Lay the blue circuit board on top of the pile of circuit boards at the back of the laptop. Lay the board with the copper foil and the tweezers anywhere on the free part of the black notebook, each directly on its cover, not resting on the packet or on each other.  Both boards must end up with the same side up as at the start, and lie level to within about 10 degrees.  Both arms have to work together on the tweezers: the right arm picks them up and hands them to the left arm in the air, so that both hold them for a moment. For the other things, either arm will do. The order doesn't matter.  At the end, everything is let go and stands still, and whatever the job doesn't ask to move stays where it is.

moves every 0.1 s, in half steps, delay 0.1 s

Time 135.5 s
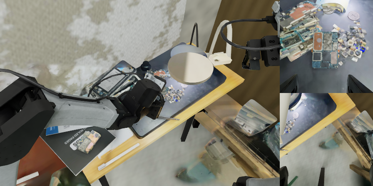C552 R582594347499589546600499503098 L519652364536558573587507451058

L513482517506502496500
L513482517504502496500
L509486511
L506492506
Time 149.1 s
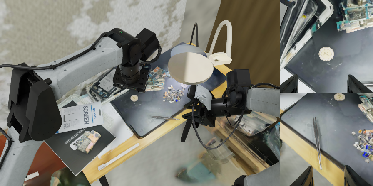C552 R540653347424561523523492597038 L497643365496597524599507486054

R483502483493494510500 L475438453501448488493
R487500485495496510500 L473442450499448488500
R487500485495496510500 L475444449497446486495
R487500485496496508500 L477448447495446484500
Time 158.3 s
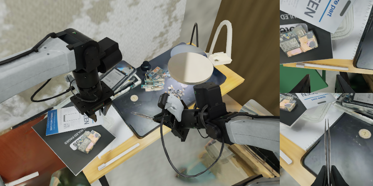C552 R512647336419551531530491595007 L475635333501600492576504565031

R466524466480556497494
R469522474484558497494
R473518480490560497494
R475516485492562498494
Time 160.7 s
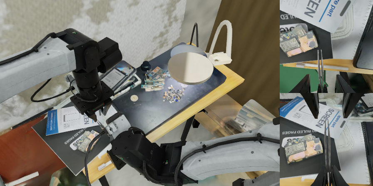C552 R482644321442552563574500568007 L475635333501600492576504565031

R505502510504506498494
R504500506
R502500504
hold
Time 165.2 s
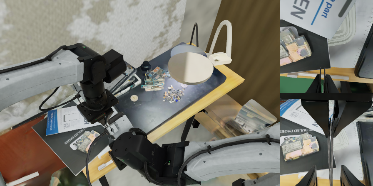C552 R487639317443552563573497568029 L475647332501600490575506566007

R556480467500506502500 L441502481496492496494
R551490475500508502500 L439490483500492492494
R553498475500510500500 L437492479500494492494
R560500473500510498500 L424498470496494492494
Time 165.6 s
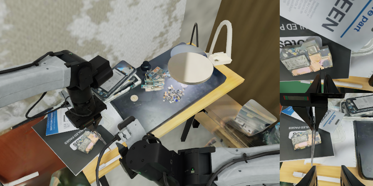C552 R493635312442552563572498569029 L465648328502599487571507570007

R547498485500510502500 L445496481498496492494
R541500490500510502500 L445498481500496492494
R539508488500508500500 L443502479500496492494
R539510488500508498500 L435504474498496494494
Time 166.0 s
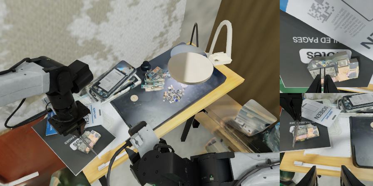C552 R499633308442551563573499569029 L454650323505599484567508574007

R532508492500508498500 L449500483500498494494
R524510499502508498500 L465508488502500494494
R518512503502508500500 L474516493502502494494
R516514505502508498500 L478518493
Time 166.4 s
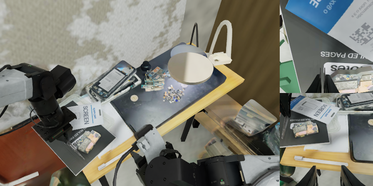C552 R501633307442551564573498568029 L447653320507598483565508575007

R514510505500508498500 L482514495
R512508503500506498500 L486508497502502496494
R510508503500506498500 L490506499
R508508502 L494508502
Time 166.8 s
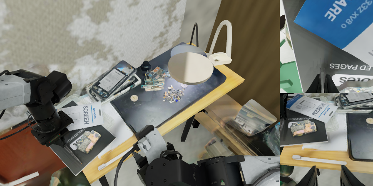C552 R502633307443551565574499567029 L445656319508598482565509575007

R508508502 L496508502
R506506502 L496510500
R502504500 L494508500
L494502500
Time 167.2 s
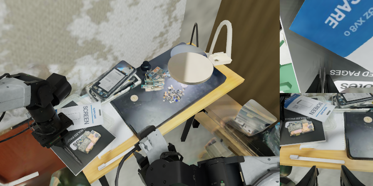C552 R503634307444551565575498566029 L445658319508598483566508575007

L496500502
L496500502
L496500502
L496500502
L496500502
L496500502
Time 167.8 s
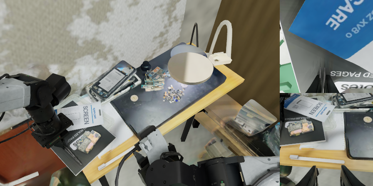C552 R503634307444551565575498566029 L445658319509598483566507575007

hold
hold
hold
hold
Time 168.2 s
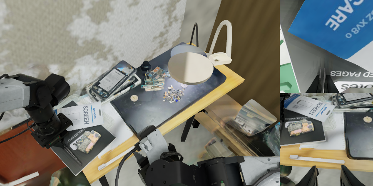C552 R503634307444551565575498566029 L445658319510598483566506575007

L498498500502498500522
L498498500500498500522
L498498500500500500515
hold
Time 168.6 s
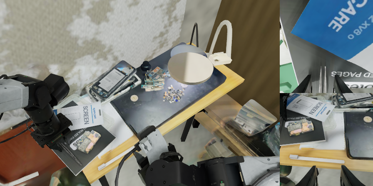C552 R503634307445551565575498566029 L445658319510598483566506575027

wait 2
L500496502
L500496502
L505466510
L509438519
L511412527
L511402525508500498500
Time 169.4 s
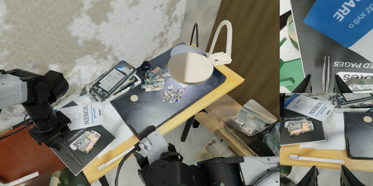C552 R503634307445551565575498566029 L445649320509598480566509575027

L507418516508500498500
L507434516510500497500
L507460512508500498500
L506476508506500498500
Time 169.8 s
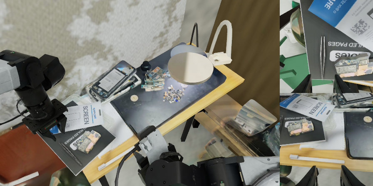C552 R503634307445551565575498566029 L445641321509598482566508575027

L506484508
L506484506
L506484506
L506484506
L504488504
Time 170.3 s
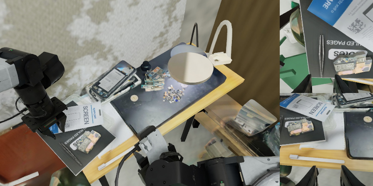C552 R503634307445551565575498566029 L445640322510598483566506575027

L502492502
L502496500
hold
hold
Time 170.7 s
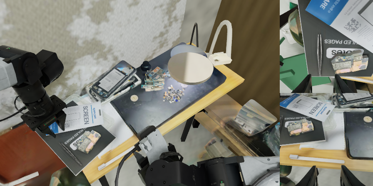C552 R503634307445551565575498566029 L445639322510598484566506575027

hold
hold
hold
hold
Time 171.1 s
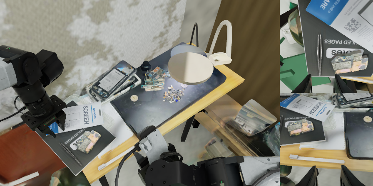C552 R503634307445551565575498566029 L445639322510598484566506575027

hold
hold
hold
hold
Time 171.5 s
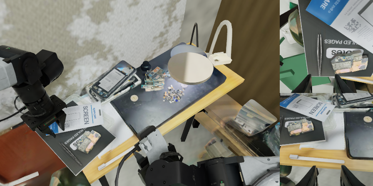C552 R503634307445551565575498566029 L445639322510598484565506575027

hold
hold
hold
hold
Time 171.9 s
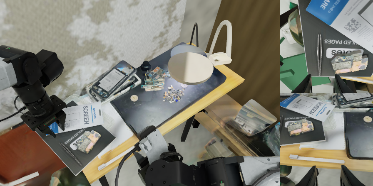C552 R503634307445551565575498566029 L445639322510598484565506575027

done
